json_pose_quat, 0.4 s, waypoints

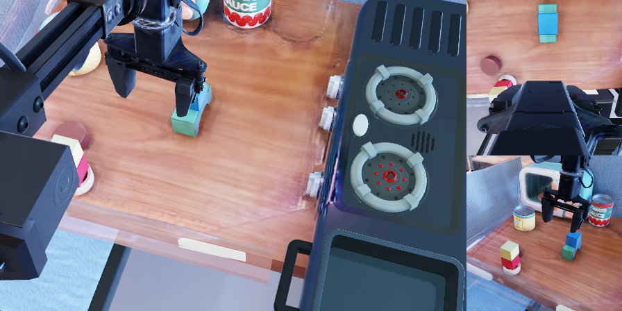R 308 22 140, -14 3 -99, -6 -100 -2, 56. Camera 8 -146 611, 47 14 -87, 28 -96 0
{"arm": {"position": [0.308, 0.022, 0.140], "rotation": [0.014, -0.997, 0.029, 0.071], "gripper": 0.056}}

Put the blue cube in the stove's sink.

{"arm": {"position": [0.333, 0.018, 0.122], "rotation": [0.000, -0.996, 0.024, 0.089]}}
